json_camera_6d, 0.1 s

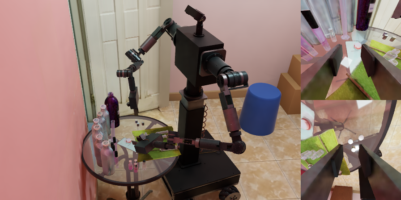R -92 83 2004, 11 87 47, 3 -48 88, 27. L -84 245 1809, -68 -1 73, 67 -42 61, 33. Camera 1303, 0 -83 -56
{"right": {"position": [-0.092, 0.083, 2.004], "rotation": [-0.993, 0.083, 0.082, 0.033, -0.478, 0.878], "gripper": 0.027}, "left": {"position": [-0.084, 0.245, 1.809], "rotation": [-0.305, -0.907, -0.290, 0.668, -0.421, 0.614], "gripper": 0.033}}

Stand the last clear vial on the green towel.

{"right": {"position": [-0.091, 0.073, 1.981], "rotation": [-0.947, 0.019, 0.321, 0.282, -0.434, 0.856], "gripper": 0.026}, "left": {"position": [-0.116, 0.243, 1.818], "rotation": [-0.364, -0.863, -0.351, 0.481, -0.497, 0.722], "gripper": 0.031}}
